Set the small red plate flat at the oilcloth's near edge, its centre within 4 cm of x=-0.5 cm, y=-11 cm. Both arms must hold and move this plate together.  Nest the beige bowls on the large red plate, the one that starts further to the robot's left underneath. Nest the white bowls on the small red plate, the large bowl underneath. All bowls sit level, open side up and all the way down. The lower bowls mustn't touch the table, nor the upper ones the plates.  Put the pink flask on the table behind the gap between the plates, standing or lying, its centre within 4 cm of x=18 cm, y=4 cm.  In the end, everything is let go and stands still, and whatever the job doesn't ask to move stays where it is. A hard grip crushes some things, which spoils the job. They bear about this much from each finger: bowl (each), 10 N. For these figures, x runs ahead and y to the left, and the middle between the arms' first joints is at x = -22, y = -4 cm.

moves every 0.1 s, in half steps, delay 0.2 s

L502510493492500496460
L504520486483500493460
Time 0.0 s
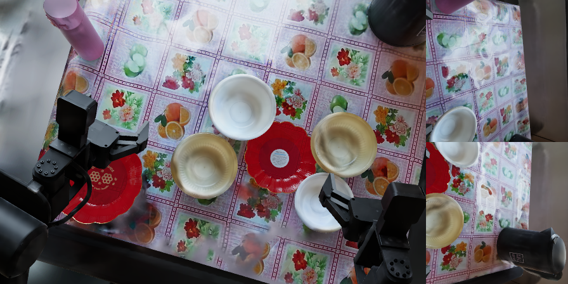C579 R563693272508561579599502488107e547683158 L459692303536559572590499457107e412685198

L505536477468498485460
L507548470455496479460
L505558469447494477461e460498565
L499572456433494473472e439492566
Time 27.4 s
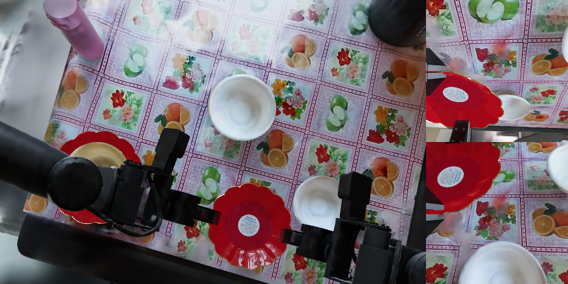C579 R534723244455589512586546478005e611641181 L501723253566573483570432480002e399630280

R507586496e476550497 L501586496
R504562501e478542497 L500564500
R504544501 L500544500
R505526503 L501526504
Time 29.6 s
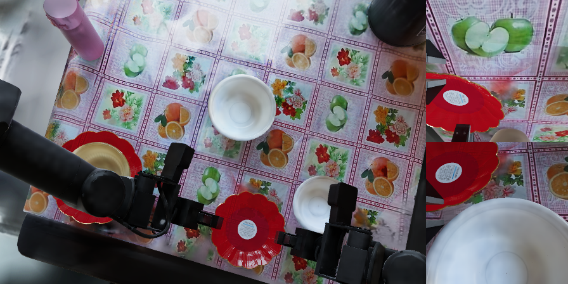C579 R536744242457589511586545476019e606652181 L501745251564574482572433480019e407643280

R495496504
R496498501
hold
hold
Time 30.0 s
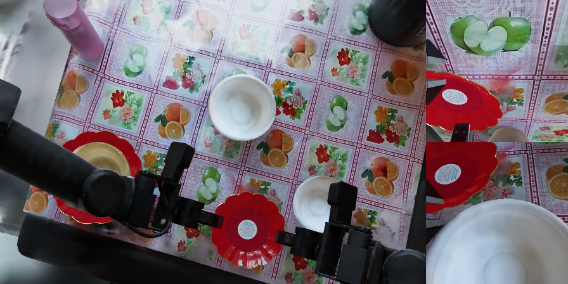C579 R536744242456589512586545476019e606651181 L501744251565574482572433480019e406642280

hold
R506482498 L490486503
R513466496 L479472507
R515448508502502499500 L453454523507500502500
R510436520503506501500 L433442540514498504500
R480442555506512505500 L421444563521492508500
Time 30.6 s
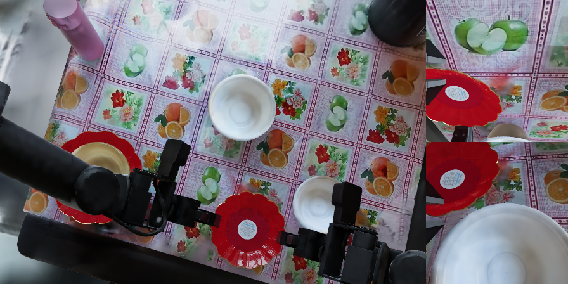C579 R537738242456589511585546475019e607649181 L497739253564575483572433479019e400638278

R453458582506518506500 L419450574526490509500
R436468602508520512500 L419458581530490509500
R444478612508522512500 L419464582533490512500
R478484622508524512500 L421466582533488512500
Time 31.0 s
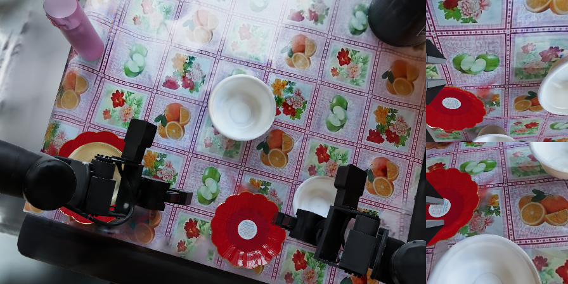C579 R529729256453586520579551468019e605652184 L480728268560580501577442472019e385627271

R502482625508524512500e463546543 L422468584533488512500
R536486627507524510500e469534541 L422470584535488512500
R544490618506522513500 L422468584535488512500e446498423
R541506602504520507500 L421468582533486512500
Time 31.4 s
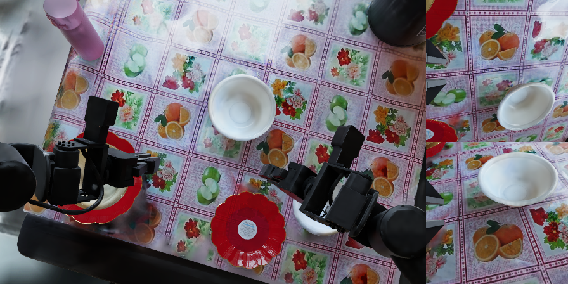C579 R528725281449580532568560459019e599661193 L464722286552581527584458466019e372622258

R524516587504514505500 L422466586535486510500
R502522554501508504500 L424468585535488510500
R495526531 L420472584533488512500
R493516511 L433474572526490510500
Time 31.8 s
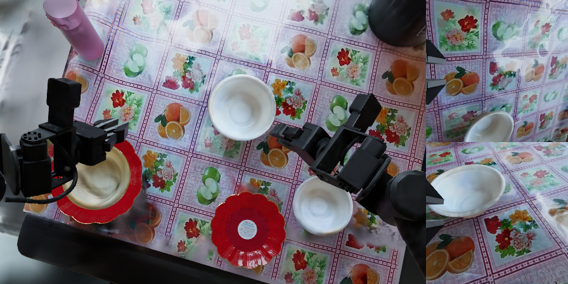C579 R533727298449577539561564453019e594665201 L449715302542575550590473465019e364623245

R499506503 L444478560522490510500
L461486544517494507500
L472492530512496505500
L485496513
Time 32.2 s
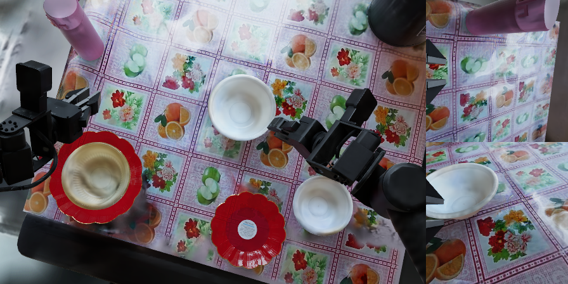C579 R532729300449577540560564453019e592666203 L438711314534568564593485467019e362624238

L493500504
hold
hold
R493514504500500500510
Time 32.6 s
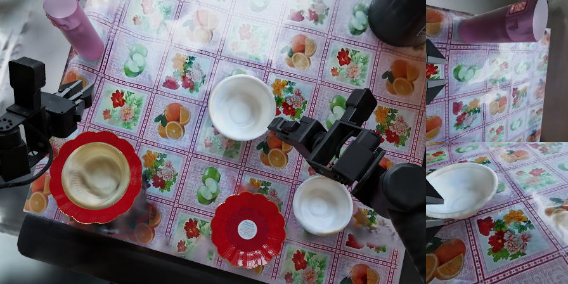C579 R532729299449577539560564453019e591666204 L436710316533567566593486467019e361624238

R486526509500500500510
R476534512500500500507
R476536516
R478530516
R481524512
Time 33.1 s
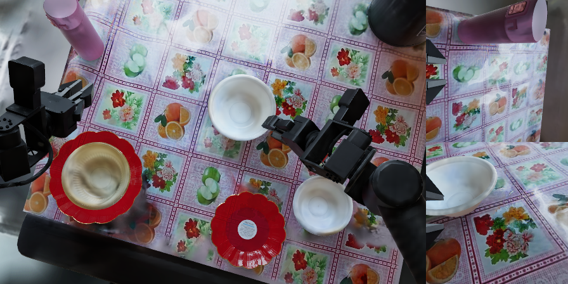C579 R529736302450577540561564453028e589668206 L436710316533567566594486467019e361624238

R487516511
R490512507
R495506506
hold
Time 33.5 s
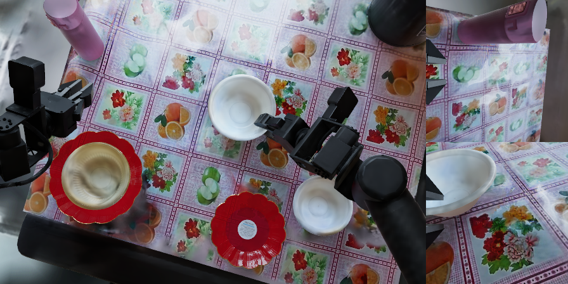C579 R526740304450577540561564453029e585669209 L436710316533567567594486467019e361624238

hold
hold
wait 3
R497498499501500502479
R496496499501500502479
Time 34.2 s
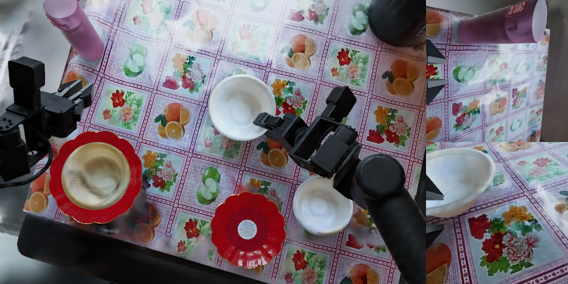C579 R526740304450577540561564453029e585670209 L436710316533567566594486467019e361624238

R497498499500500500486
hold
R499480496
R500462494
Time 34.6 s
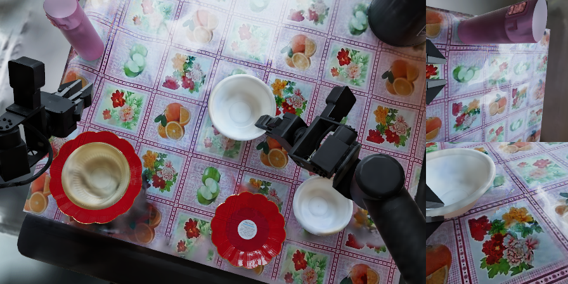C579 R526739304449577540560564453009e586669208 L436710316533567566594486467019e361624238

R504450459501498502500
R507448422500494500500
R507466382500492500500
R506476366501492502500
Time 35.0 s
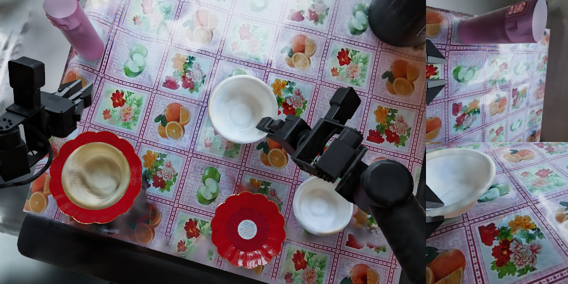C579 R526731296449577539561564454009e591667201 L436710316533567566594486467019e361624238

R507492351498492501500e543464385
R508496355498492501500e537454392
R506500355498492501500
R507504357498492501500
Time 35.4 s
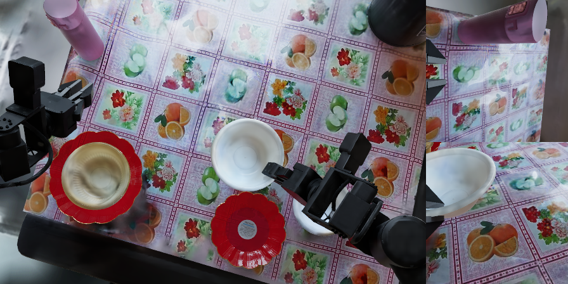C579 R528727270446576537563565458009e600659182 L436710316533567566594486467019e361624238

R504506373498492501500
R503512390496492501500
R502514428
R502518453
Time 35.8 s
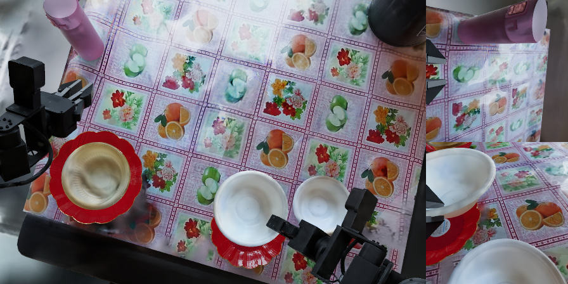C579 R530728246444576534565565462009e607647169 L436710316533567566594486467019e361624238

R497510478
R496504489
hold
hold
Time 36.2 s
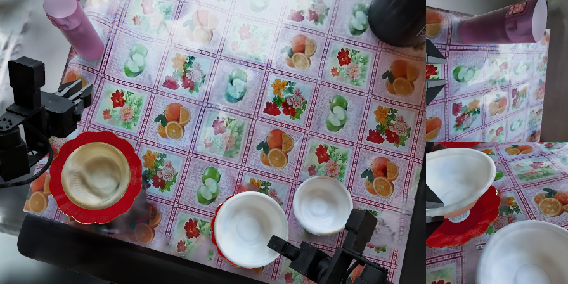C579 R530731240444576533566565461009e608643167 L436710316533567566594486467019e361624238

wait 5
R502508499
R502518499
R503528497
R504532499
R504528501
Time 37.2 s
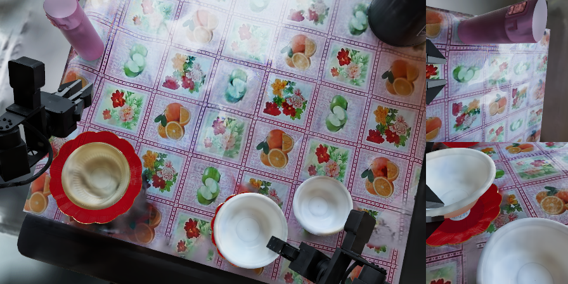C579 R530733239444576533565565462009e607645166 L436710316533567566594486467019e361624238

R503522501499500498500
R501516502
R501512502
R503506501
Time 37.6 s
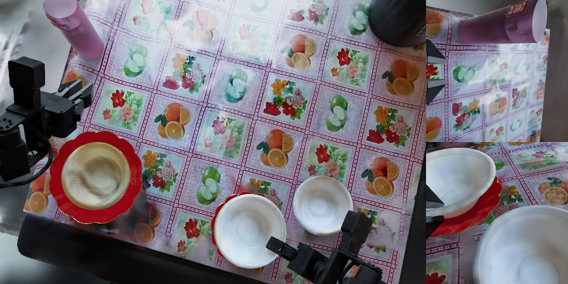C579 R530738239444576532566565461009e606647166 L436710316533567566594486467019e361624238

R503502501
hold
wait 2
R503500501500500500510
R503500501500500500510
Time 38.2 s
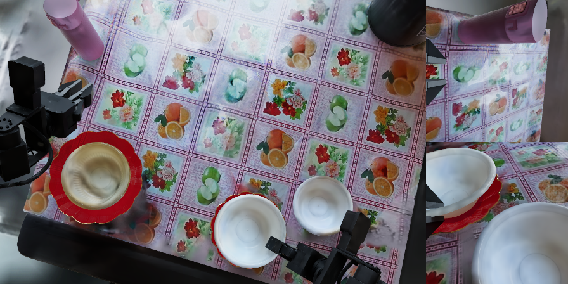C579 R530738239444576532566565461009e605648166 L436710316533567566594486467019e361624238

R502500499500500500508
hold
hold
hold
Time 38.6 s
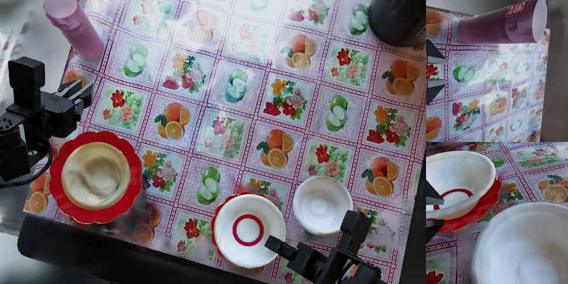C579 R530738239444576532566565462018e606647166 L436710316533567566594486467019e361624238

hold
R511484494
R522468489
R550446484
R570434482502502499500
R606450498501506497500
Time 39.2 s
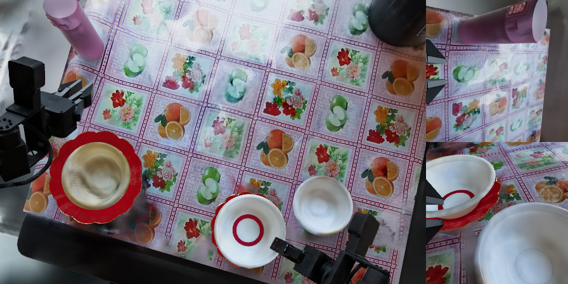C579 R535732237443576533565565461018e609638167 L436710316533567566594486467019e361624238

R624470509500508500500
R639492527502510499500
R639502533502512499500
R614514541502512499500
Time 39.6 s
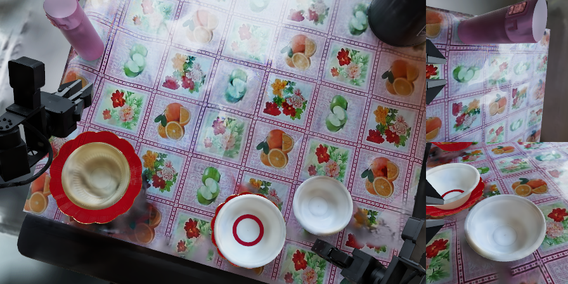C579 R558725239444574537562567458018e615620171 L436710316533567566594486467019e361624238

R591522542502510499500
R541526537503506501500
R514526529
R495514516
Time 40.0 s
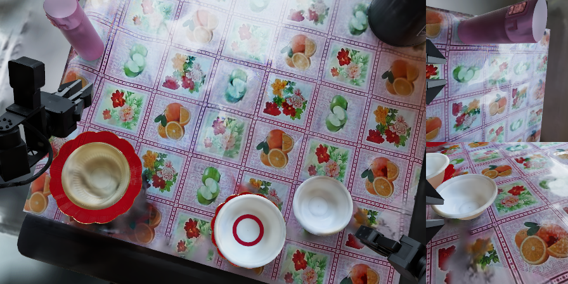C579 R576729246447574541559567455018e615621171 L436710316533567566594486467019e361624238

R501504508
R501500504
hold
hold
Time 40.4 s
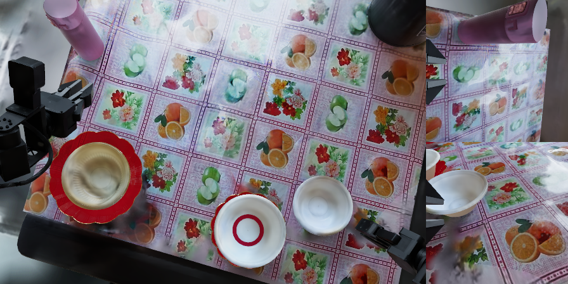C579 R576730248446574541558568455018e614627170 L436710316533567566594486467019e361624238

R489510506500500500510
R479520507500502500510
R468528510500502500507
R466532511
R471528514
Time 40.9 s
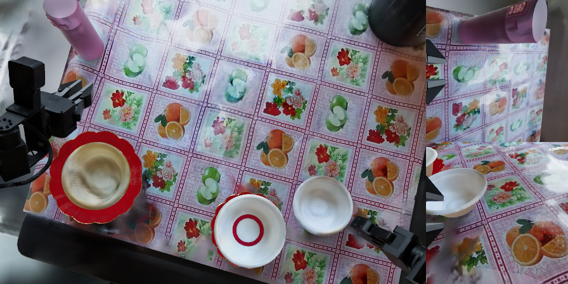C579 R572734249447574541559567454028e612632170 L436710316533567566594486467019e361624238

R479524513
R487518511
R490512507
R497506503
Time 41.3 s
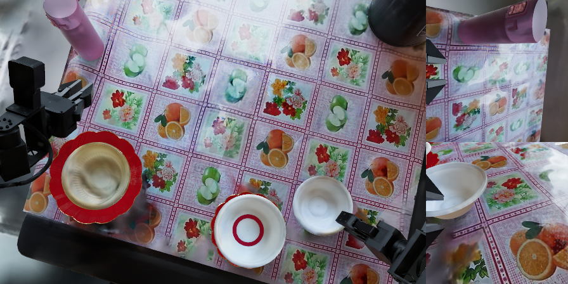C579 R567739252447574542558567455028e610639170 L436710316533567566594486467019e361624238

hold
hold
hold
R499502496500500500479
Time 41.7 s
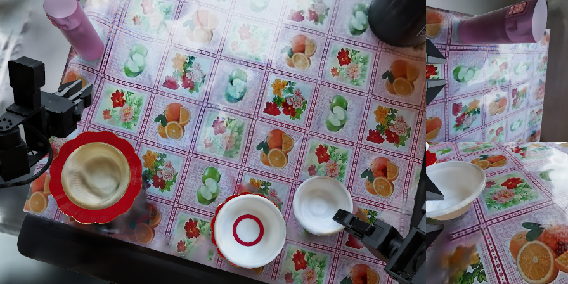C579 R567739252447574542558567454028e610641170 L436710316533567566594486467019e361624238

R498504494501500502479
R499504496501500502486
R499504496
R499482498
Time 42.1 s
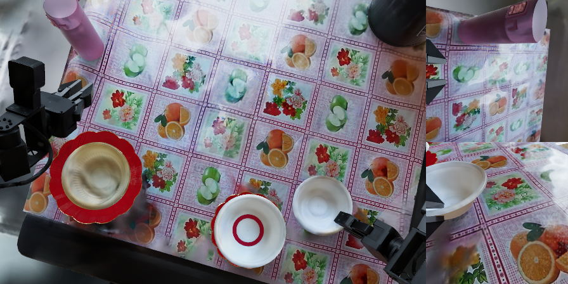C579 R567740252447573542558568455007e610640170 L436710316533567566594486467019e361624238

R499464498
R500434500
R497414499
R483422493
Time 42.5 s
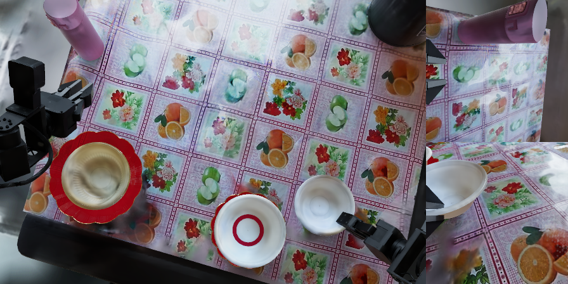C579 R567733252447573542557568454007e612633170 L436710316533567566594486467019e361624238

R467442488499494498500
R424466472498490501500
R394480464500488500500
R370492455499486503500
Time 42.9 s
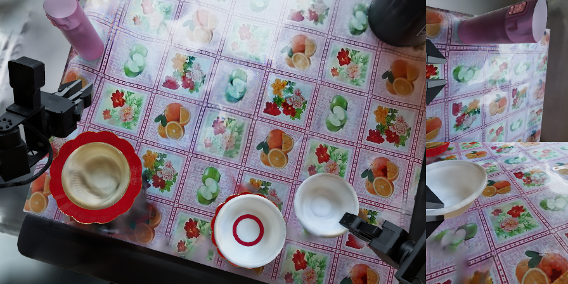C579 R561720251447574541560567456007e615622171 L436710316533567566594486467019e361624238

R368498456499486504500
R386506465499490504500
R405512472499492504500
R438516482
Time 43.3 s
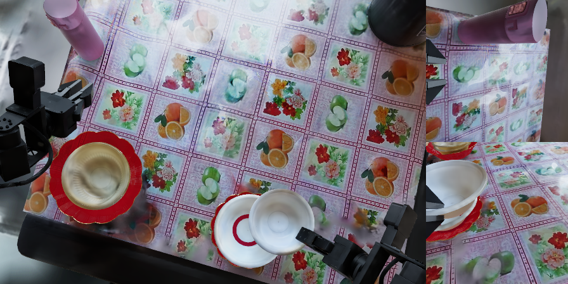C579 R537721243443574536564567461007e613629169 L436710316533567566594486467019e361624238

R463520489
R486514494
R495506497
Re496506493
